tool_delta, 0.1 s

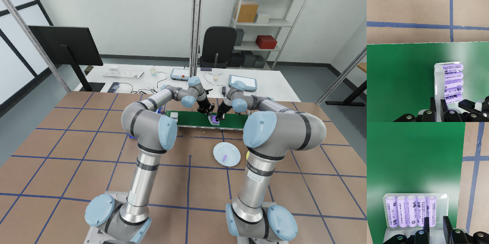R 263 816 741, -24 97 2, -6 1 -100, 21. L 202 803 776, 42 90 -3, 90 -43 -7, 9. Camera 936, 1 75 66, 100 -2 0

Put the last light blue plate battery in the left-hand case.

R511550503499506475501 L500500500500500500491
